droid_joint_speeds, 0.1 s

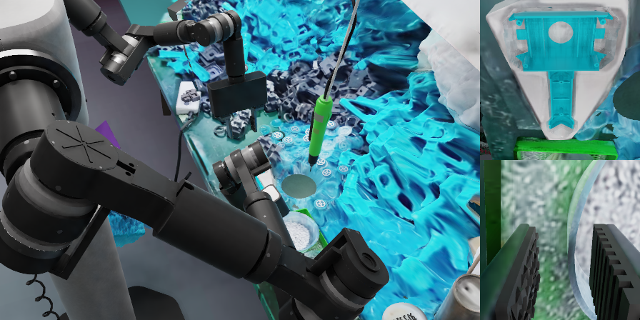R joints -37 60 5 -112 32 85 -9, 413 -248 52, 40 1 -91, 91 1 40, 19. L joints -123 -101 148 -92 -30 104 -158, 474 28 143, 0 -22 -97, 100 -3 1, 59. Camera 28 -897 1026, 31 65 -69, 90 -43 0

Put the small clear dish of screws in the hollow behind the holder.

[0.30, 0.23, 0.02, -0.09, 0.32, 0.58, 0.81, 0.76, 0.00, 0.00, 0.00, 0.00, 0.00, 0.00, 0.00, 0.25]
